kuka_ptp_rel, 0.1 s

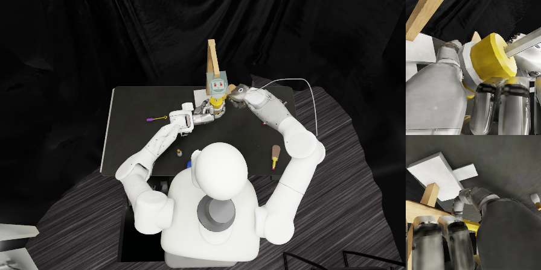R joints 112 -21 -50 68 -83 -4 16, 594 -76 211, 14 7 -99, -77 -62 -15, 0, tips -34 -97 192, -33 -100 192, -17 -80 100, 3 -81 93, 21 -87 83. L joints 35 -31 50 93 116 -39 0, 548 20 279, 93 -37 -1, -37 -93 1, 75, tips -45 63 201, -46 154 200, -13 80 100, 8 81 93, 26 87 83. Camera 1 43 1275, 35 2 -94, 9 -100 1

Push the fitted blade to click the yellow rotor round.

R: PTP_REL {A1 0.24, A2 -0.48, A3 0.02, A4 0.93, A5 0.12, A6 -0.05, A7 -0.86}
L: GRIP(30.4)
